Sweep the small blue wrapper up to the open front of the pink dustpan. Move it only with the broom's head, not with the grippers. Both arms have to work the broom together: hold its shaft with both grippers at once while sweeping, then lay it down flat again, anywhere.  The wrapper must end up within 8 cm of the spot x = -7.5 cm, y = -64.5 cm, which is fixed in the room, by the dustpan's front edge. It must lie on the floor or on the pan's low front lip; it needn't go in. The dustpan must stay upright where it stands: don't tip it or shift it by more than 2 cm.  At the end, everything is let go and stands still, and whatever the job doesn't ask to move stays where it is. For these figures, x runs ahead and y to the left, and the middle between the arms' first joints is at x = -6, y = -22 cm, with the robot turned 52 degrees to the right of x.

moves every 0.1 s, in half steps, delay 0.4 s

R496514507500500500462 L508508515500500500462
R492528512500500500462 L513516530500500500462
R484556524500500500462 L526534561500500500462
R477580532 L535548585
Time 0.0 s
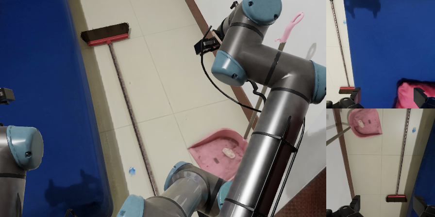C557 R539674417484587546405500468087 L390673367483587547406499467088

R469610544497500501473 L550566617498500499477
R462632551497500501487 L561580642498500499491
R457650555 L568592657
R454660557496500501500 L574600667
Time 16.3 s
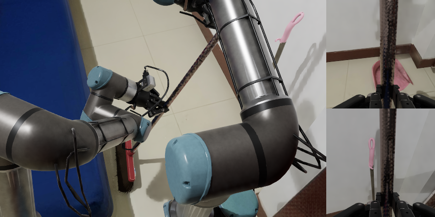C557 R549656423575566500503496400021 L506752417567573512516502401022

R592480450500518494490 L613494476499518496490
R590480450500516494490 L613494476500516494490
R591482454500516494490 L613496476498516493490
R590482456500514494490 L612496478498514493490
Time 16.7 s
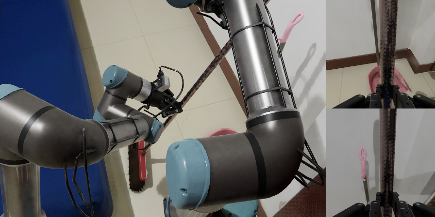C557 R561654419576565495497496400021 L519751416569572509510502401022

R589482460500512494490 L612496478498512493490
R590480464500512494490 L612496478498512493490
R588480468500510494490 L614496480498510493490
R588480470501508492490 L614496480498508493490
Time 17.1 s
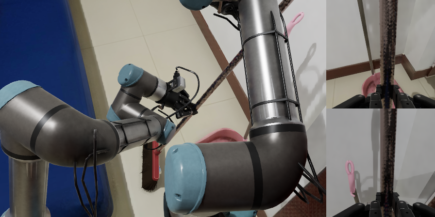C557 R572652413577563489490496401021 L533750413571570504503502400022

R581482476501506492490 L606496484499506496490
R576484479500506494490 L597498486499504496490
R562486485500504494490 L580500488
R552490488 L564500491
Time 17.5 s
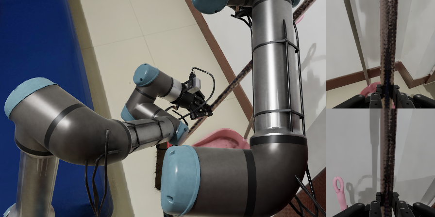C557 R583649409578561485485496401021 L547748411574568500498502400022

R537492491 L546502494499502497490
R525494494 L533504496
R516496497 L520504498
R509498499 L511506497
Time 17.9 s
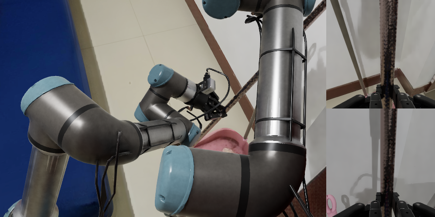C557 R592647406579559483482496402021 L559747409575566498496502400022

R489488501 L490496499
R472476501 L473484499
R439460505 L439466505
R410444511 L410452511
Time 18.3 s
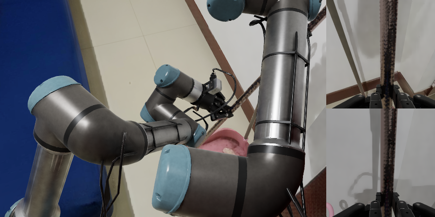C557 R596647406580558483481496402021 L563747408576565497495502400022

R401446514 L401452512
R401450514 L399456513
R416462512 L415468510
R432472509 L432478509
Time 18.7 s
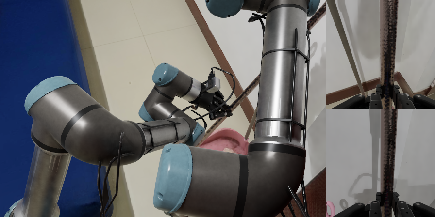C557 R593644406580558483481496402021 L561744409576565497495502400022

R454482506 L454488506
R472488503 L470494503
R483494501 L483500501
R491496501 L490502499
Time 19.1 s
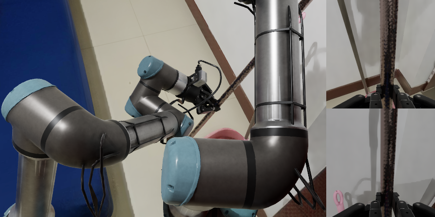C557 R582638407580558483481496402021 L550739410576565497495502400022

R496498501 L494504500
L496504499
L496506499
L496506499
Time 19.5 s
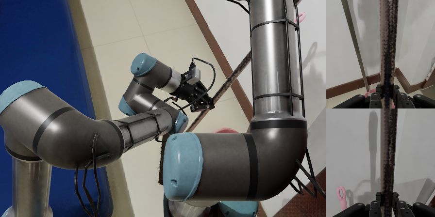C557 R578637408580558483481496402021 L545737411576565497495502400022

L498506499
L498506499
R502506513501504503490 L492508516499502504490
R506510525501506504490 L489510534500506506490
R512524548501514509490 L479518569501512511490
R518534567502520513490 L473522596502520513490
R523554585505528518490 L461532632502528520490
R525568599505536525490 L450540660503534524490
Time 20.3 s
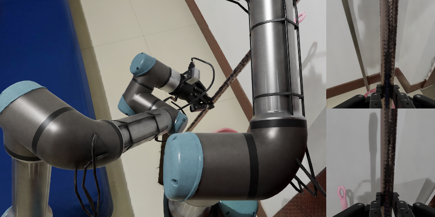C557 R577637408579558483481496402021 L545737412576565497494502400022

R521588597508542528490 L438550677505540529490
R518604592508546532490 L428556687506544532490
R505624575510548533490 L416566687510548533490
R495640559512550535490 L408572684512550535490
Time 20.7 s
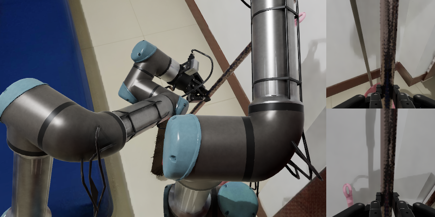C557 R579640416575562478474496403021 L542739422571569492487502401022

R477658539515552537490 L399582673516552535490
R462672521517552537490 L393588665518552535490
R442686502520550536490 L388596650520550536490
R427694486520548534490 L384598637520548534490
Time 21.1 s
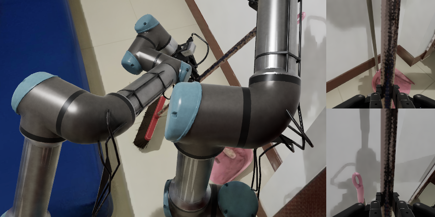C557 R580652427562572468458496409021 L535746445560578483469502405022

R414694474521546532490 L385598620521546532490
R404694466522544530490 L387598608522542530490
R395692461522540528490 L390598597521540526490
R389690459523538526490 L394596587522536524490
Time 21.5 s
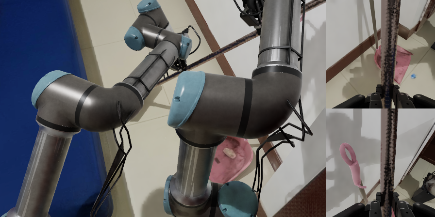C557 R576672430542582462440494420021 L522756465543588478450503414022

R385688458522534524490 L399596578522534522490
R382686457522532522490 L400594573523532520490
R379686458523530520490 L404594567523530520490
R378686460523528520490 L407594564523528518490
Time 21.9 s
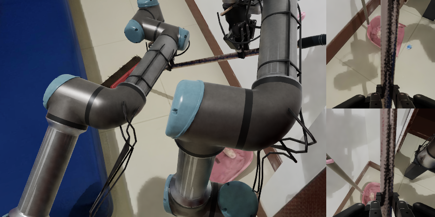C557 R565695427525590465428493431021 L508768479527594480434503425022

R378686462522526518490 L410594561522526518490
R377684464522524518490 L414594558522526516490
R376686468522524518490 L415596554522524516490
R375686470522522518490 L420596552523524514490
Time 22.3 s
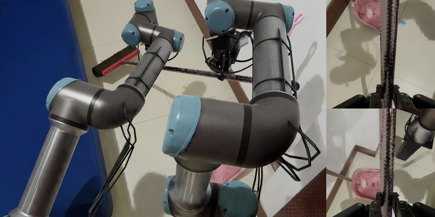C557 R552717422512595471420492441021 L496780488516598486425503434022

R377686472522522516490 L422596550523522514490
R378688475522522516490 L426598547523522514490
R381688478523520514490 L430600547522520511490
R384690481523520514490 L433600543522520511490
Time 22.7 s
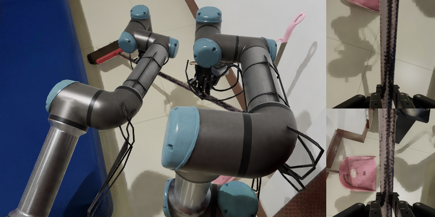C557 R537739418503598479414492449021 L485791495508599494418503443022

R387690486523518514490 L438602543522518511490
R390692489523518514490 L442604542522518511490
R395694493523516512490 L447608539522516509490
R401696495523516512490 L451610539522516509490
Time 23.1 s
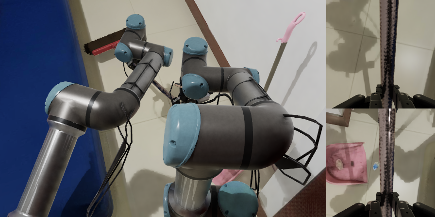C557 R523762416496599489411491456021 L475802501502600503413503451022

R406696497523514512490 L457614536522516509490
R411698500523514512490 L460618533520516509490
R419700503523512512490 L467622531520514509490
R427704505524512510490 L469624530520512509490
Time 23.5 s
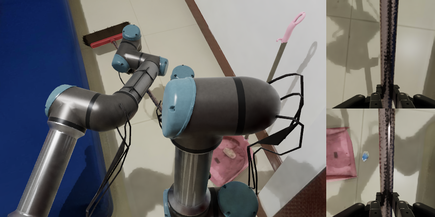C557 R510786415490600499408491462021 L467814507498599513409503458022

R437706507524510510490 L476626528521512507490
R444710509524510510490 L481630525521510507490
R457698509523508507490 L487626521519508506490
R466688508521508507490 L492622516519508506490
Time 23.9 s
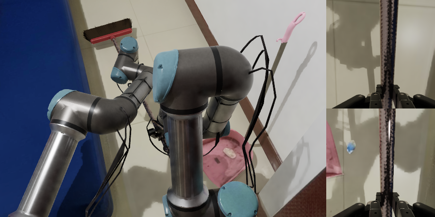C557 R499810415486599508406490466021 L461828512495597523407503464022

R477660505517506506490 L497608510515506505490
R486638504515504505490 L500596506513504504490
R493606502511502504490 L504576501510502503490
R495582503508502502490 L504562499506502502490
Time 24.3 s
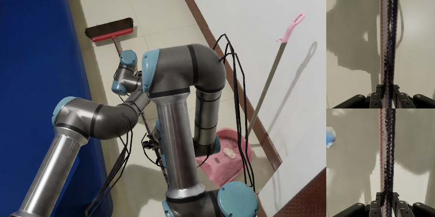C557 R493835416484597518405490469021 L458843515493595531405503468022

R497558501506500502490 L504546499
R499540502 L504534499
R499524502 L505522497
R500514500 L503514497
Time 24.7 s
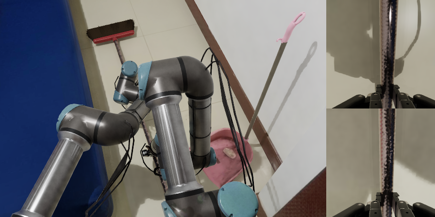C557 R490852416482595525405490470021 L458854517492592537405503470022

R500508500 L503510497
L503508497
L503506497
L503506497
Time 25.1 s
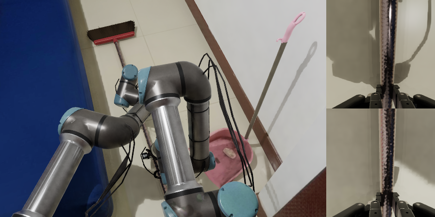C557 R490858417482595526405490470021 L458858517491592538405503470022

L503506497
L503506497
R500500500499500502528 L503506497500500500529
R500500500499500502528 L503506497500500500529
R500500500499500502528 L503506497500500500529
R500500500500500500528 L503506497500500500529
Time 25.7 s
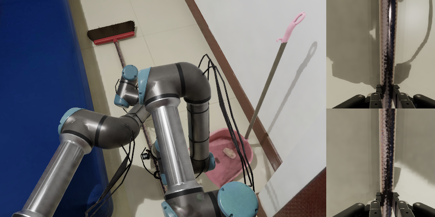C557 R490858417482595527405490470021 L458858517491592538405503470022

R501500498500500500524 L503506497500500500520
R501502498500500500510 L501506498500500500506
L501504498
hold
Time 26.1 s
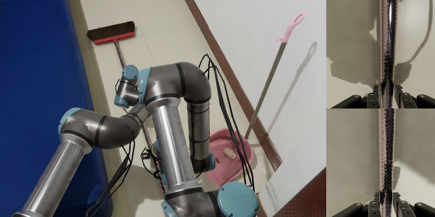C557 R490858417481594527405490470033 L458858517491592538405503471038

hold
hold
hold
hold
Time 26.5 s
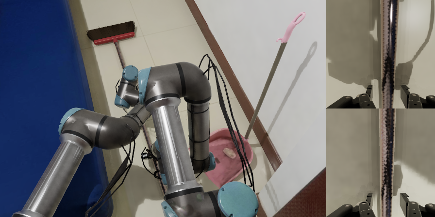C557 R490858417481594527405490470049 L458859516492592538404503471051

hold
R503484497 L502486494
R507470492 L504472489
R512438483 L506438477
R518408478 L510406470
R522386471 L511384459
R525372468 L513372454
R523384470 L512382458
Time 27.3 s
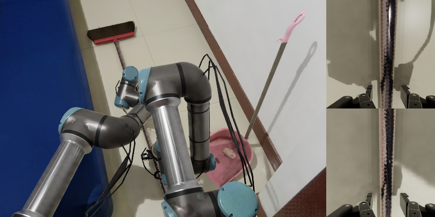C557 R490857416481595527405490470049 L458859515491592538404503471051

R519400473 L511398461
R513432481 L506428475
R508456488 L505452485
R504476495 L502472492
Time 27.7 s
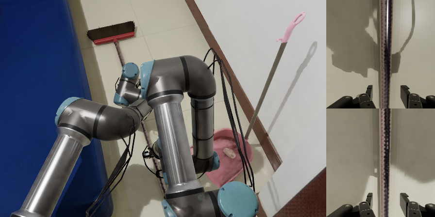C557 R493845413481595527405490470049 L459847511491592538404503471051

R503488499 L503482499
R502492501 L502488501
R502496501 L501492503
L501496503
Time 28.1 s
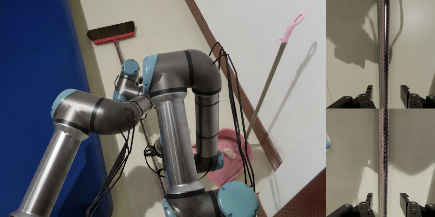C557 R495836410481595527405490470049 L460838507491592538404503471051

hold
hold
hold
hold
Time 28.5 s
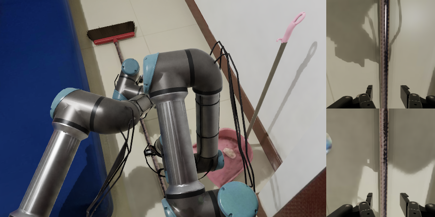C557 R495835410481594527405490470049 L460836507491592538404503471051

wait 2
L499504497
L499506497
L499504497
hold
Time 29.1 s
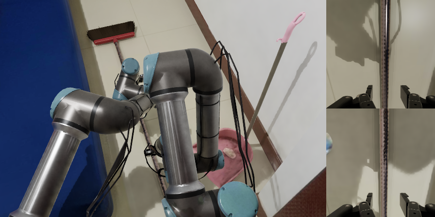C557 R495835410481594527405490470049 L461835507492592539404504471051

hold
hold
hold
hold
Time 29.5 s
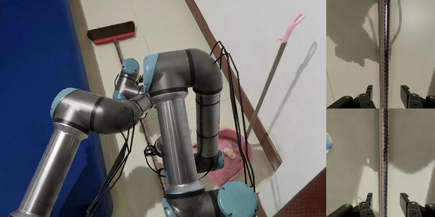C557 R495835410481594527405490470049 L461836507491592538404503471051

done
